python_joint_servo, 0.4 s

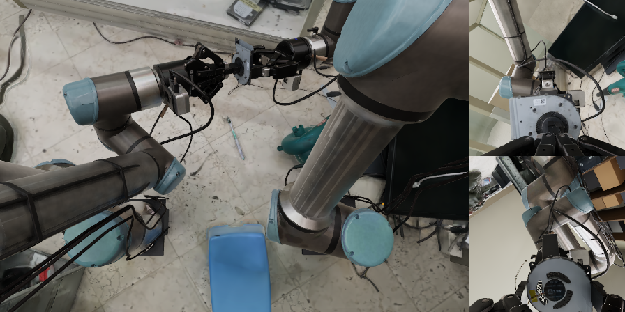R joints 77 -58 104 -16 -41 -168, 369 -23 444, -38 87 32, -68 -50 54, 73. L joints 48 -86 151 -224 -112 248, 364 -3 446, 39 -86 -32, -58 4 -82, 0. Camera 82 -4 956, 17 0 -99, 0 -100 0
right.servo_j([1.341, -1.009, 1.808, -0.284, -0.710, -2.932])
right.gripper.move(0.073)
left.servo_j([0.844, -1.509, 2.636, -3.912, -1.962, 4.325])
left.gripper.move(0.000)

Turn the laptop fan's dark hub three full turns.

right.gripper.move(0.034)
left.servo_j([0.838, -1.512, 2.641, -3.912, -1.956, 3.307])
